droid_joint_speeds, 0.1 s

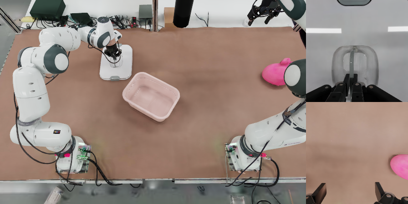R joints 2 4 -4 -87 1 88 -9, 566 -533 450, -7 -1 -100, 14 -99 0, 86. L joints -3 43 -19 -91 18 132 -29, 660 313 48, 0 0 -100, 2 -100 0, 7. Camera -201 23 1144, 41 0 -91, 0 -100 0

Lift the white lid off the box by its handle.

[0.00, 0.00, 0.00, 0.00, 0.00, 0.00, 0.00, 0.00, -0.01, -0.01, 0.01, -0.01, -0.01, 0.00, 0.01, 1.00]
